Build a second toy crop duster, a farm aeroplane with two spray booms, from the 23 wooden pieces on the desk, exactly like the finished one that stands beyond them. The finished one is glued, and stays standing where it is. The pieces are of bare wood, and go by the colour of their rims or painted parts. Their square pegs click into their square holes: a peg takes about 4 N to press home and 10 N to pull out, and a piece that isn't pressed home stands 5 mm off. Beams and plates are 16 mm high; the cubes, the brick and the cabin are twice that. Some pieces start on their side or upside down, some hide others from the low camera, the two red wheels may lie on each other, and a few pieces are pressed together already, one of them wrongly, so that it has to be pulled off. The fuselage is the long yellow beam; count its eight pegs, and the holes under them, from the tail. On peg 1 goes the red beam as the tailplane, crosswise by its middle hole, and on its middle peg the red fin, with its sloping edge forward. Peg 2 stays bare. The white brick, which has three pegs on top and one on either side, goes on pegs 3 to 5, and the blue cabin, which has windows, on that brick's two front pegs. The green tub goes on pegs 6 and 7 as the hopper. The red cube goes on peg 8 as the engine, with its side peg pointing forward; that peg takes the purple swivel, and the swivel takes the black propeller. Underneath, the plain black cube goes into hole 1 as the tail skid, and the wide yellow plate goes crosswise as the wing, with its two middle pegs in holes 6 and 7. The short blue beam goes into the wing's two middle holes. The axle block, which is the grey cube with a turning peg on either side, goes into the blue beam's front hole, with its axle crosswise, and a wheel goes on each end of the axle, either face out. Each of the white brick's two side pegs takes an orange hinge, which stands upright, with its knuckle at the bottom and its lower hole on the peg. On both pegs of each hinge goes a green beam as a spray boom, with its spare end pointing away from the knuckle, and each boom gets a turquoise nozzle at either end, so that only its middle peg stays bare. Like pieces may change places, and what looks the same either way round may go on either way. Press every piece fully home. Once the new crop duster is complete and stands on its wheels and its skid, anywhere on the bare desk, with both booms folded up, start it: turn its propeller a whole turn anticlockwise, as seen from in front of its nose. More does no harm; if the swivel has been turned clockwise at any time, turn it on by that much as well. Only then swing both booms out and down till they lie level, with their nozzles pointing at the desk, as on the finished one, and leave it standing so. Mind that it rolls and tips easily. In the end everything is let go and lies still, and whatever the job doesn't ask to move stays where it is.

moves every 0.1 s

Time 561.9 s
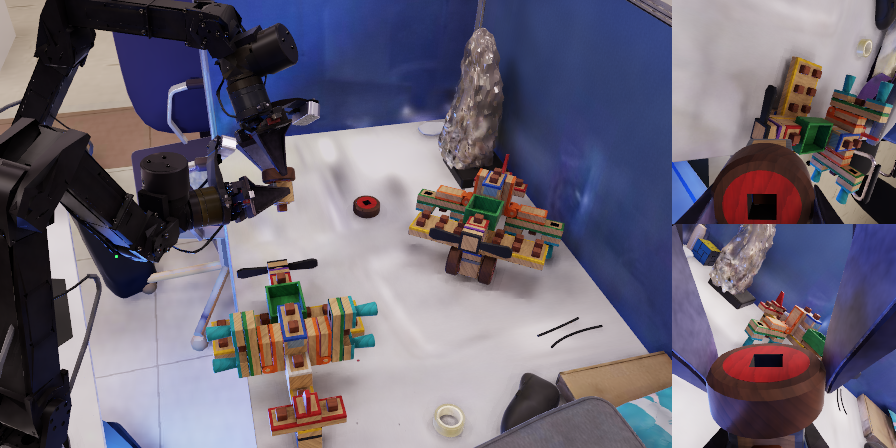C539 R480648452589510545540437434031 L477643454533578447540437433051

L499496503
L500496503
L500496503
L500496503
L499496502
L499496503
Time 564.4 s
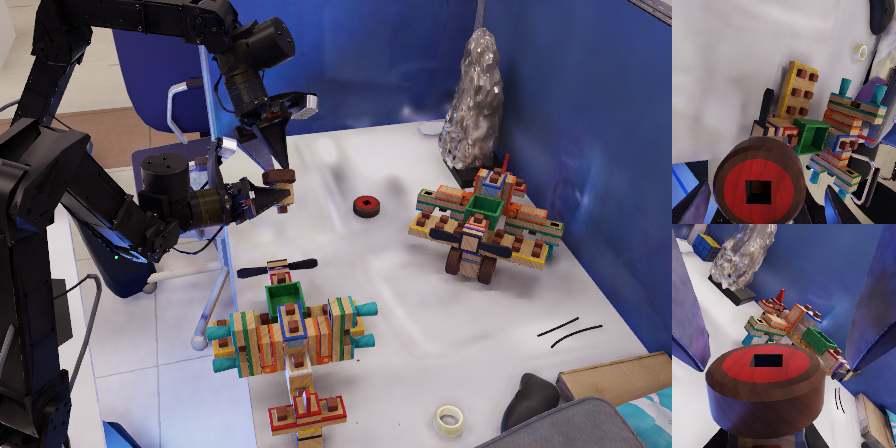C539 R480648451589511544540436435031 L478641455535577447539437433066

R500499502 L494492507
R500499501 L491483512
L490476515
L487466519
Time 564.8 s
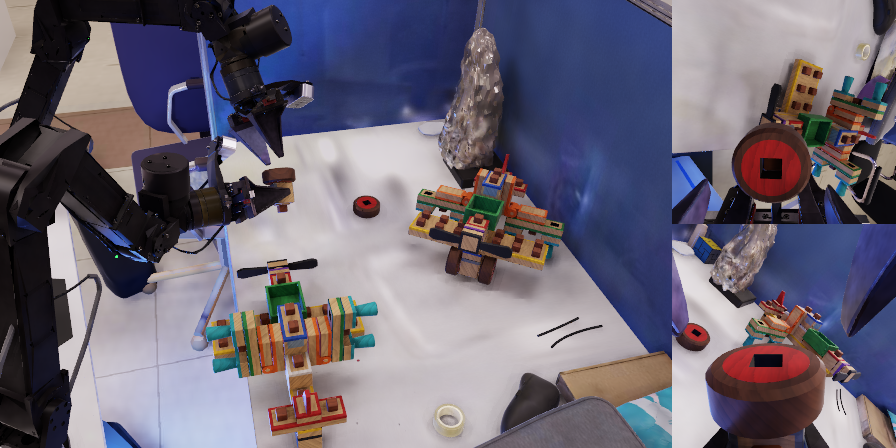C539 R480648452589510545540436435031 L475637460534578448540438433066

L484462522
L487475514
L492489505
L497498498
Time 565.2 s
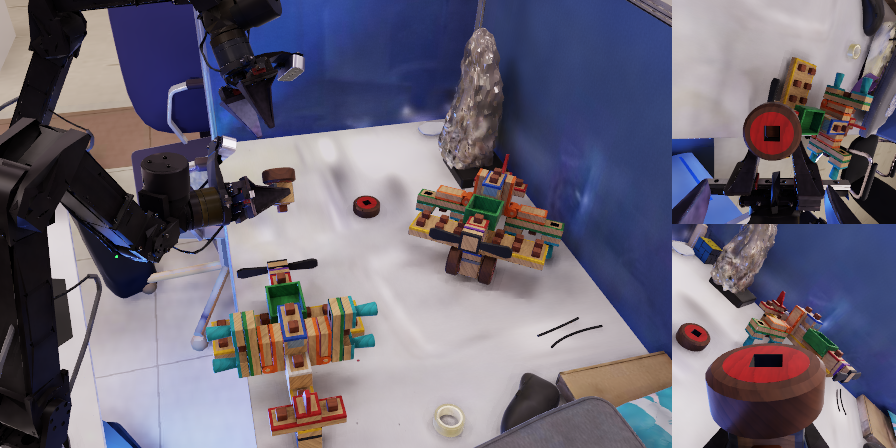C539 R480648452589510545540436435031 L472629465535578448540438433066

L498498498
L498498498
L499498498
L499498499
hold
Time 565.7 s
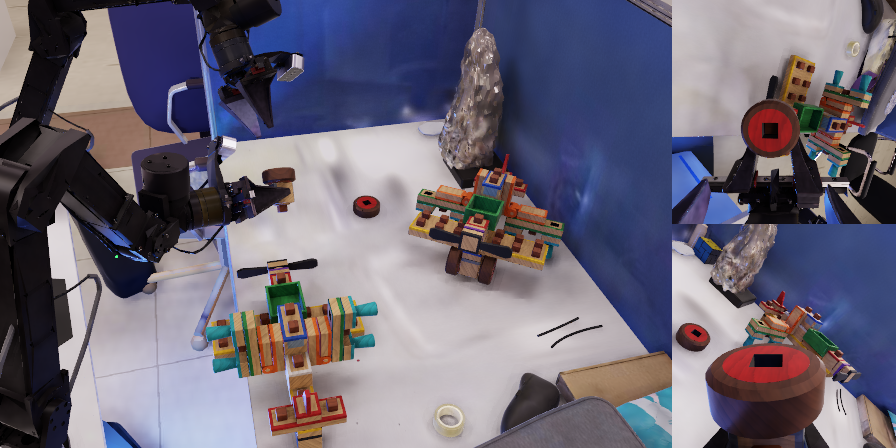C539 R480648452589510545540436435031 L472629464535578448539437433066

hold
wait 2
R501499485500501502490 L507509507504504494500
R502499470500502504490 L514519514507508489500
R504500461499503505490 L521525519510509484500
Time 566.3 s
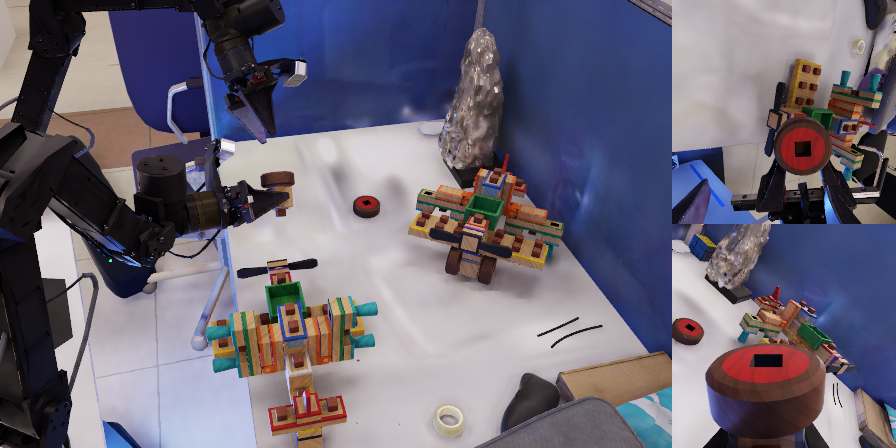C539 R480646445589512544541438433031 L474634467536578448531438428066

R504502460499504505490 L523524521511509482500
R502504476499502503490 L523521520511510481500
R501504490 L523521520511510481500
R500505498 L523522521511510481500
